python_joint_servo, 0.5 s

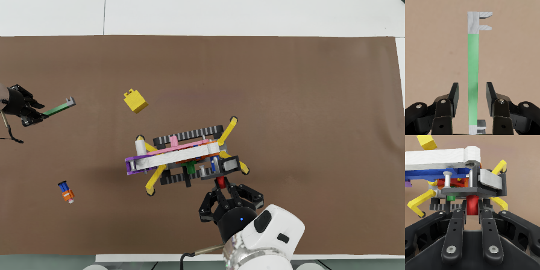R joints -1 -29 43 -139 11 145 26, 403 -47 257, 48 17 -86, 21 -97 -7, 20. L joints -2 23 11 -105 -5 130 -99, 628 554 41, 0 1 -100, 91 42 0, 38. Camera 462 0 748, 11 0 -99, 0 -100 0
right.servo_j([-0.022, -0.515, 0.752, -2.429, 0.200, 2.531, 0.452])
right.gripper.move(0.020)
left.servo_j([-0.039, 0.406, 0.199, -1.830, -0.095, 2.261, -1.735])
left.gripper.move(0.038)

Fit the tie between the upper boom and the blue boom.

right.gripper.move(0.000)
left.servo_j([-0.032, 0.443, 0.190, -1.836, -0.114, 2.304, -1.723])
